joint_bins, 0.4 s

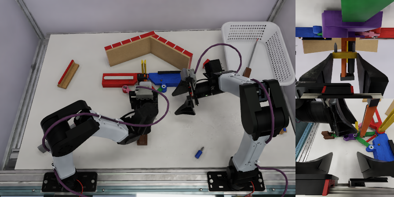R joints 10 104 58 -29 -73 -66, 289 -97 76, -10 95 -29, 99 6 -15, 88. L joints -59 106 42 44 -57 -17, 326 25 82, 98 -1 -18, 1 100 -1, 53. Camera -177 -14 929, 50 3 -87, 0 -100 -3

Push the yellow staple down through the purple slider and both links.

128 128 128 128 128 128 252 127 121 123 127 129 128 38
